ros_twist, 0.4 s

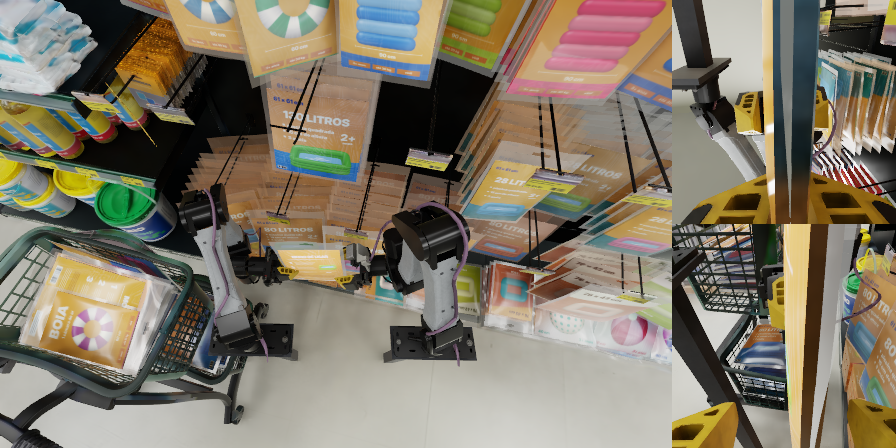R 192 9 855, -1 97 -25, 100 0 -6, 58. L 201 134 828, -2 -100 1, 100 -2 -2, 11. Camera -78 4 1736, 42 2 -91, 2 -100 -1

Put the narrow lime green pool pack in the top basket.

right_twist: {linear: {x: 0.000, y: -0.056, z: 0.015}, angular: {x: 0.01, y: -0.01, z: -0.01}}
right_gripper: {position: 0.059}
left_twist: {linear: {x: 0.032, y: 0.080, z: 0.084}, angular: {x: 0.44, y: -0.13, z: -0.09}}
left_gripper: {position: 0.000}
